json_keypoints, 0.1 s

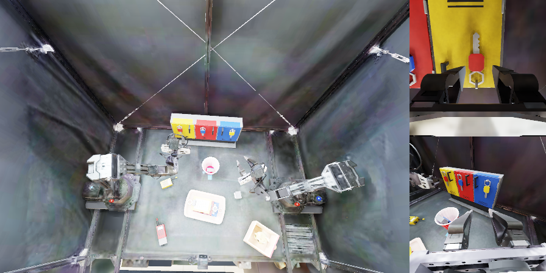R 145 -188 213, 86 47 -22, 48 -87 4, 40. L 279 152 200, 98 -5 -18, 5 100 1, 40. Camera -177 9 1139, 44 0 -90, 2 -100 1
{"right": {"points": [41.9, -243.7, 239.3, 130.3, -161.4, 212.1, 159.5, -214.3, 214.4]}, "left": {"points": [161.2, 158.2, 220.9, 280.7, 182.3, 200.0, 277.6, 122.3, 199.5]}}

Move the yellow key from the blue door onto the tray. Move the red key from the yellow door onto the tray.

{"right": {"points": [102.2, -200.3, 231.7, 198.0, -125.6, 208.6, 222.4, -180.5, 210.4]}, "left": {"points": [161.1, 158.2, 220.7, 280.6, 182.1, 199.8, 277.6, 122.6, 199.3]}}
